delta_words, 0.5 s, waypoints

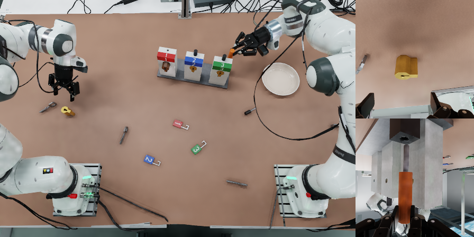R 253 863 627, -88 17 -44, 45 0 -90, 22. L -570 936 421, -26 71 -66, 93 0 -37, 89. Camera 1043, -2 95 32, 100 2 0

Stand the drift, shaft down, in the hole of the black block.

R right 3 down 6 away 4 cw 1 tipleft 2 close 22 L up 1 near 1 tipaway 0
